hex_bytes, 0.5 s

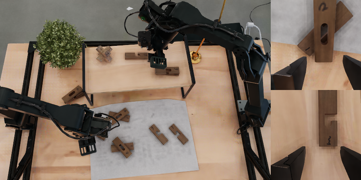R 63 744 418, -31 95 -1, -1 1 100, 45. L -178 878 145, -2 100 0, 26 1 -97, 46. Camera 926, 1 94 35, 100 -1 0

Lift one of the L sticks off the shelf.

84D8358378008008006D87F97FF8408008008006E4
